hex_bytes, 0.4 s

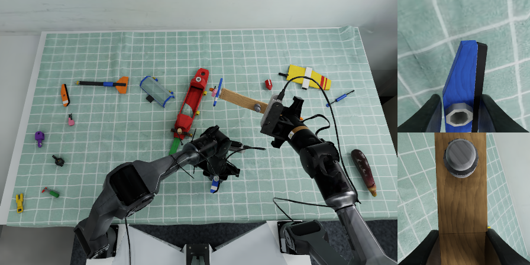R 217 682 323, -18 61 77, 29 -71 64, 30. L 64 887 175, 7 96 -27, 96 -14 -26, 25. Camera 928, 0 93 36, 100 0 0

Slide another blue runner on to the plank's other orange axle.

8F38108508A9832A2DD578635A86489419DC764DFD
